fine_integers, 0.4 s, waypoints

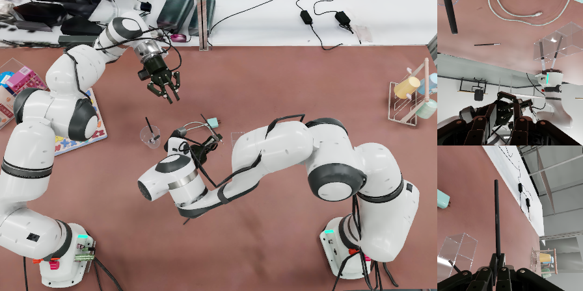R 321 -44 250, 69 -61 -39, 12 -44 89, 6. L 482 121 267, -80 -46 -38, 52 -85 -7, 28. Camera -167 -20 1220, 43 -2 -90, -3 -100 1
32084,-4384,25000,19550,6002,7124,566,48173,12069,26689,23123,7195,-15880,2767

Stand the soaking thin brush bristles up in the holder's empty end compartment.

33636,-6226,24600,18372,7868,5268,0,49360,19040,23689,24863,9211,-13246,2695
